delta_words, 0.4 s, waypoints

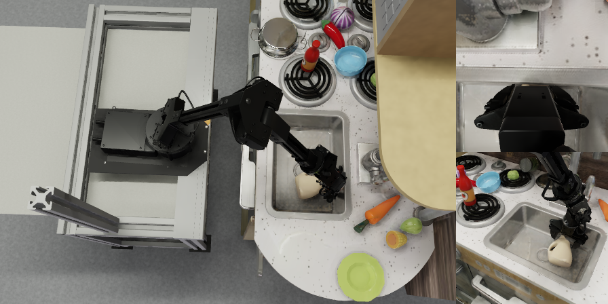R 240 992 207, 26 96 13, -3 14 -99, 49. Camera 1019, 0 96 27, 100 0 0

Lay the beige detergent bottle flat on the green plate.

R left 5 down 6 near 2 ccw 2 open 1
